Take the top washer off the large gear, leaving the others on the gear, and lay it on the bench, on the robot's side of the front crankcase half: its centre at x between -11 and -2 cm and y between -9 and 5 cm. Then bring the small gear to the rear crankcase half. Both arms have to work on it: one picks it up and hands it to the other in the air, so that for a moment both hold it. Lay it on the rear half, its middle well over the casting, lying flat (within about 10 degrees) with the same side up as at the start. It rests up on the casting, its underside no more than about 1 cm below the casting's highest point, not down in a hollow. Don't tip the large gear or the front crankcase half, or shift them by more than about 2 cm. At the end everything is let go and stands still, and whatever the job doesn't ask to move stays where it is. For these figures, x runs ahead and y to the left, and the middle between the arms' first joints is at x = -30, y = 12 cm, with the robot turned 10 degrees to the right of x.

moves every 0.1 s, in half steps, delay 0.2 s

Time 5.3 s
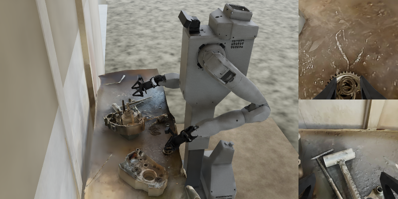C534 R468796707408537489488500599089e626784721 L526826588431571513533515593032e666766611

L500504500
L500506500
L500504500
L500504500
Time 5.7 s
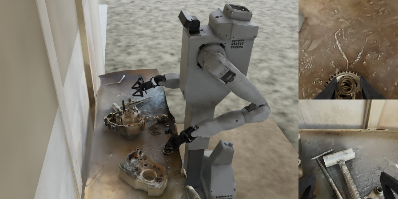C534 R468796707408537489488500599089e626784721 L526827588430571513533515593032e666766611

L500504500
hold
hold
L500500500
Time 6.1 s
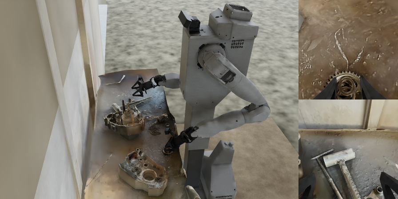C534 R468796707408537489488500599089e626784721 L526827588430570513533516593032e666766611

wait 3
L500500500500500500495
L500500500500500500495
L500500500500500500495
L500500500500500500495
L500500500500500500495
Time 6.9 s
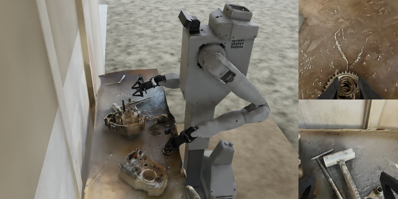C534 R468796707408537489488500599089e626784721 L525827589430570513533516593026e666766611

L500500500500500500495
L500500500500500500495
L500500500500500500495
L500500500500500500495
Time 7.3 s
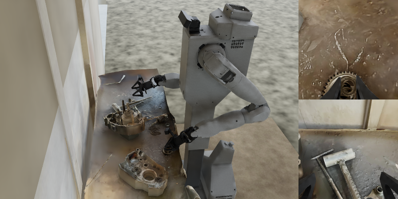C534 R468796707408537489488500599089e626784721 L525827589430570513533516593020e666766611

L500500500500500500495
L500494500500500500508
L500490500
L500476502
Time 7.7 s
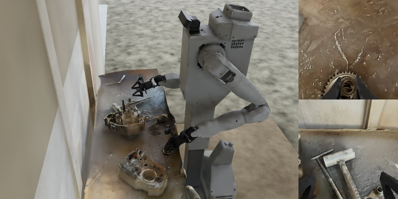C534 R468796707408537489488500599089e626784721 L525827589430570513533516593020e666766611

L500464502
L496458522
L495464540
L498480534
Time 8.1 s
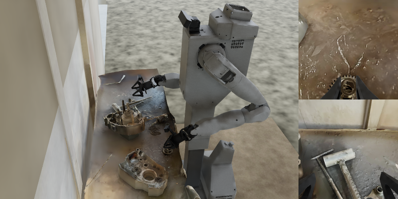C534 R468796707408537489488500599089e626784721 L524821589430570512533517593020e666766612

L499490510
L503500494
L503500494
L503500494
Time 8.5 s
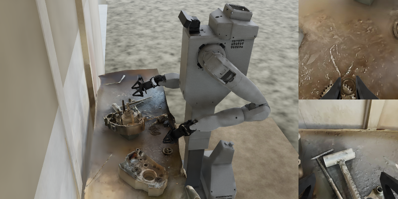C534 R468796707408537489488500599089e626784721 L523818595430570514534516593020e666765613

L503500494
L502500496
L502500496
L502500496
L502500496
L502500496
L502500496
L502500496
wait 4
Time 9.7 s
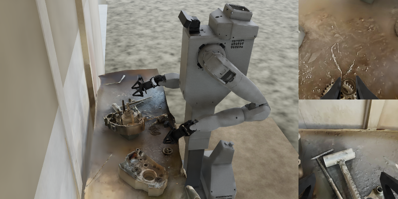C534 R468796707408537489488500599089e626784722 L524818594430570513534516593020e667765612

R502500502500496500500 L499492510498506500500
R504498502500490500500 L496486522498512498500
R509498507502480498500 L491470543496526498500
R514498518504472496500 L485458557494536497500
R516496522504468496492 L483450560492538497500
R516494518504466498492 L479448558492538497500
